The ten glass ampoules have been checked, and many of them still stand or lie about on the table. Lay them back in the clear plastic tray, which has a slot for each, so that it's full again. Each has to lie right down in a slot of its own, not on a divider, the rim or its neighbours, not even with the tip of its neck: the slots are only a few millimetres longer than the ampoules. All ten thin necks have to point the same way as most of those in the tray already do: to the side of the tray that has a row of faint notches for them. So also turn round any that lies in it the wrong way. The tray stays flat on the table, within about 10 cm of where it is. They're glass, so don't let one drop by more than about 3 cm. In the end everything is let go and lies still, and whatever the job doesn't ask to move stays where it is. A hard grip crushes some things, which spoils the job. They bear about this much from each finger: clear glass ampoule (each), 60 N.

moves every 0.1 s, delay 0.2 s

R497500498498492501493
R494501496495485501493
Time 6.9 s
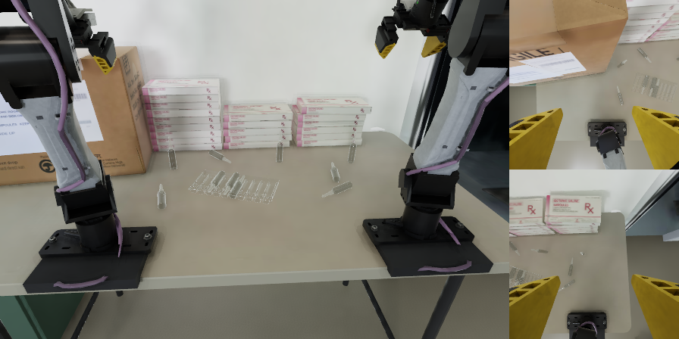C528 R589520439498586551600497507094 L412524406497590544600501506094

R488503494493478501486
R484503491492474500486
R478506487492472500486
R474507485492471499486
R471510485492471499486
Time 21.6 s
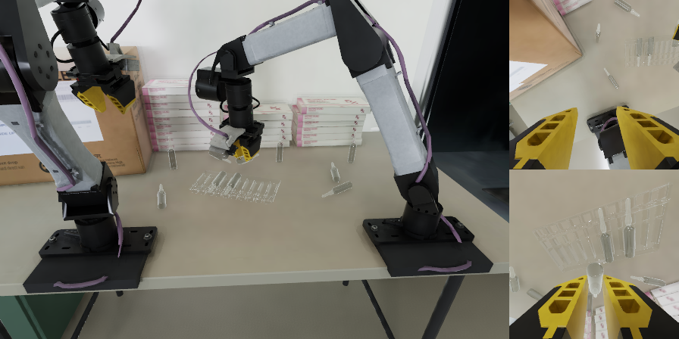C528 R495579418502600507413499549017 L427547402510597520594497467051

R499495492495540504490 L512531503496512504500
R498496492496548503490 L512533504495513505500
R499496493496555503490 L513535504495514505500
R498496494497548503490 L511530503495513505500
R498497494497554503490 L510529502495514505500
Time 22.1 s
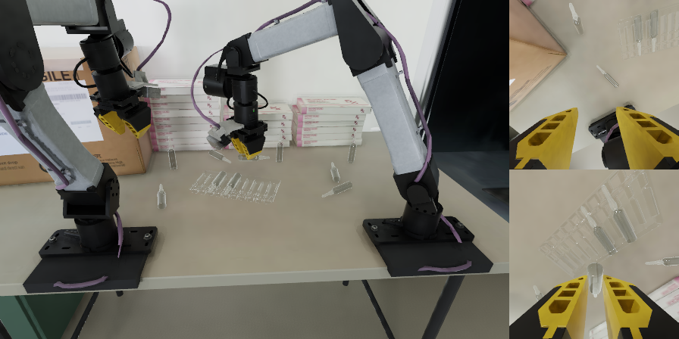C528 R496578419501600503446498584017 L434560403508599512587498451051

R498497495497561503490 L508530503495516506500
R498497495497569503490 L504530500493519507500
R498497495497573503490 L499528498492521508500
R498497496497575503490 L496515499496537507500
R497497496498576503490 L497507498499554505500
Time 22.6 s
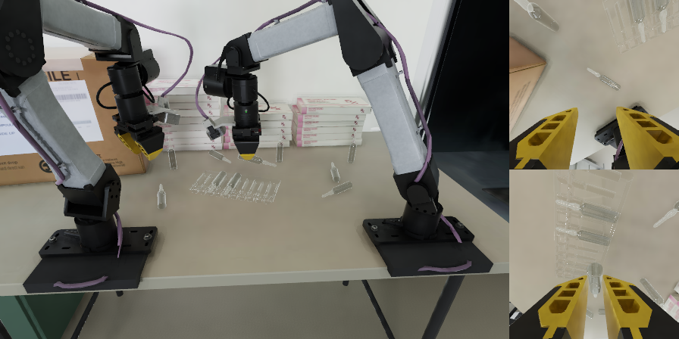C528 R496578419502600503515497599017 L437572404504600502576498435051

R497497496498576503490 L497502497500567503500
R497498497498576503490 L498502496499574503500
R498498497498577503490 L498502494498577503500
R498498497498577503490 L498501494498579503500
R499505499497564502490 L503511492498566502500
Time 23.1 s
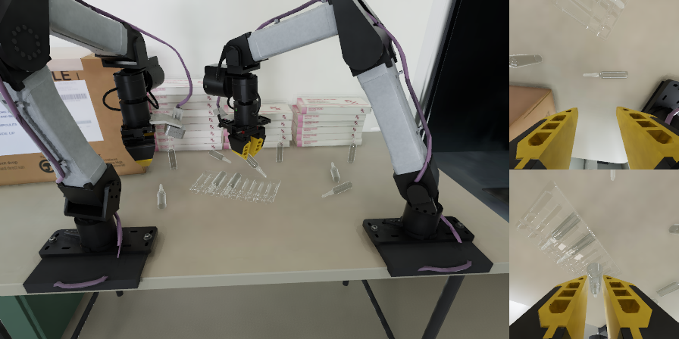C528 R496578418502600502586498550017 L437574405501600502513502401051

R501510500496549502490 L506520491497551502500
R502513500495533501490 L507521491497534502500
R503517502495524501490 L506519495498523501500
R502518502496517501490 L504516498499517501500
R501520502496513501490 L503516497498513501500
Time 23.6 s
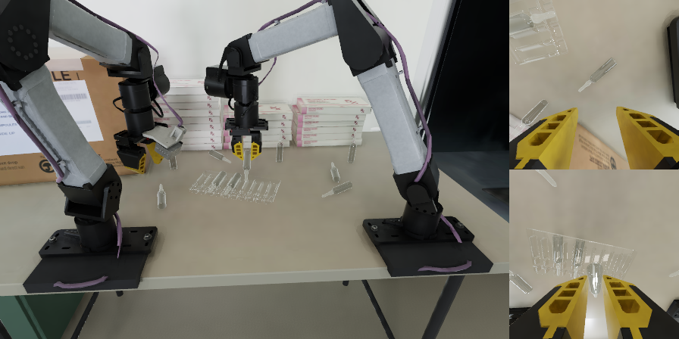C528 R496579418500600498600500495017 L439579403501600502455502411051

R500519501497511500490 L502514496497511501500
R500518501497509500490 L501513495497509501500
R501519501497508500490 L501512495497508501500
R502521501496508499490 L501511494497508501500
R502521501496508499490 L501511494497507501500
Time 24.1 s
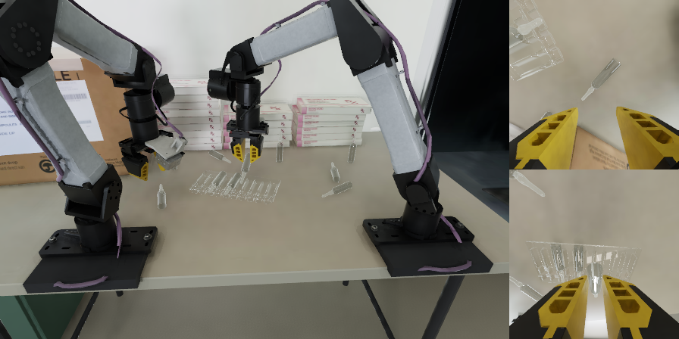C528 R496582419498600497599501483017 L440584404501600503445503417051

R502520501496506499490 L500509493497506501500
R502520499496504498490 L500507493496505501500
R503519498496503498490 L499505493496503501500
R503519498497503497490 L499504492496503501500
R503519498497502497490 L499503491496502501500
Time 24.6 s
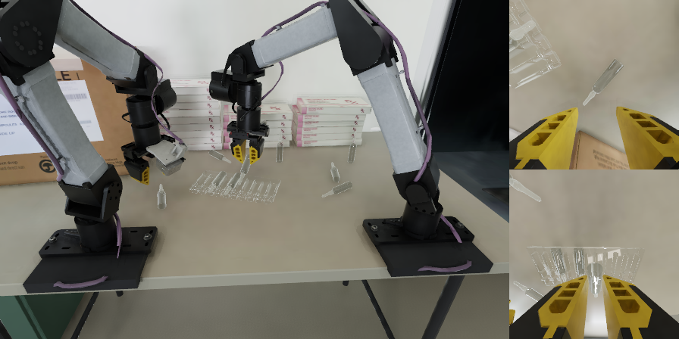C528 R496583419496600496598503479017 L441586404501600503441503419051

R504518499497502497490 L499503490496502502500
R503516499497502497490 L498502490496502502500
R502509499 L498502491496501501500
R500503500 L497501493496501501500
L498501494497500501500
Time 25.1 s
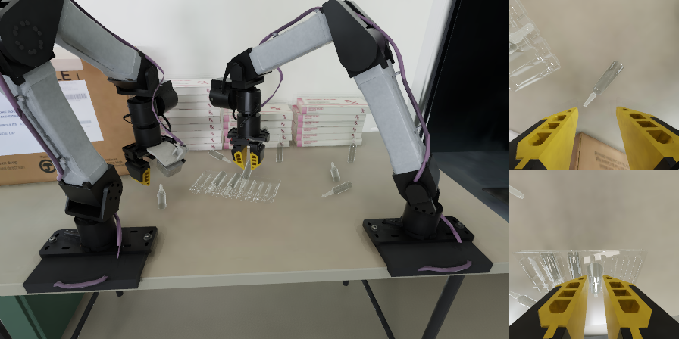C528 R497587419499600493597499476017 L441587404501600503439503420051

L499501496
L499500498
hold
hold
hold
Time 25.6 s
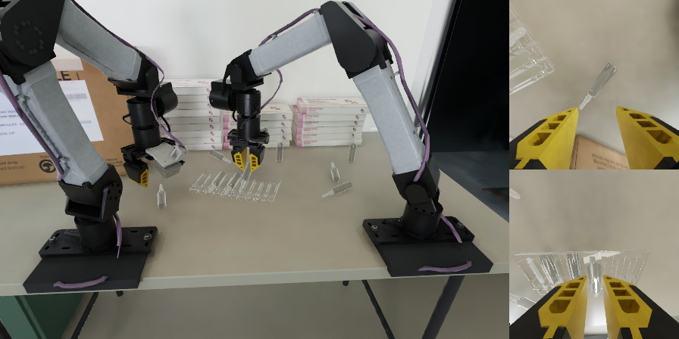C528 R496588419499600493597499476017 L441587402500600500439500421051

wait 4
R502504500498500501490
R504509500496500502490
R503513500495500502490
R501513501496500502490
R497512501497499503490 L503504498
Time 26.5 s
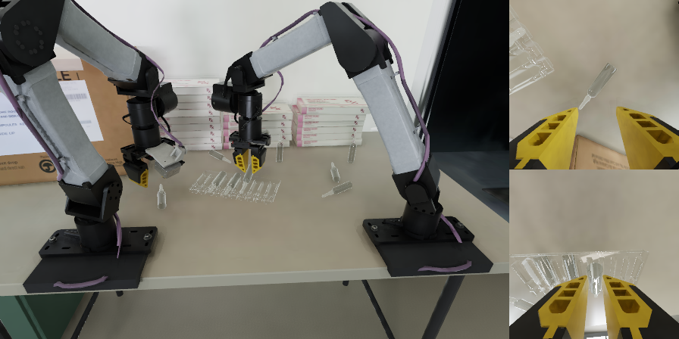C528 R498590418499599490597498474017 L441587402500600500439500421051

R497513500498498502490 L505508495500501500500
R497512499499497501490 L507513493500502500500
R497509499499497501490 L509514494
R497507499 L508510499
R497506497 L506509502503500499500
